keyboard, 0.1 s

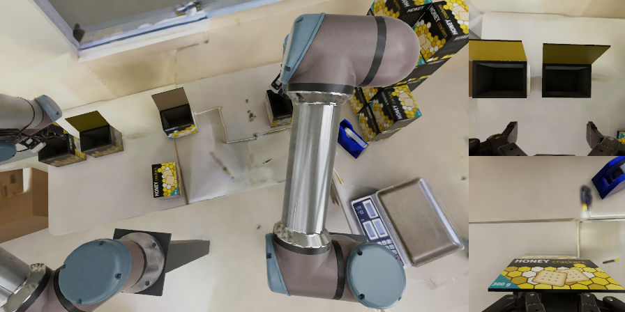R 199 997 600, 8 100 0, 18 -1 -98, 40. L -716 897 349, 7 100 6, 97 -8 24, 88. Camera 1192, -3 95 30, 100 3 0

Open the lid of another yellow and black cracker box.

R> d3 w1 L> x1
